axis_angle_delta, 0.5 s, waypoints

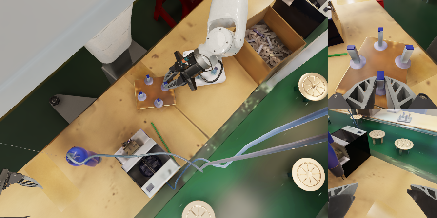R 255 -498 217, 68 43 -60, 52 -85 -2, 79. L 246 31 68, -29 -69 -67, -92 39 0, 10. Camera 457 -199 968, -17 17 -97, 72 70 0

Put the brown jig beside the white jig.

left position: 1.5 1.7 -2.8; rotation: 0.04 0.02 1.00 1.6; gripper: 0.0
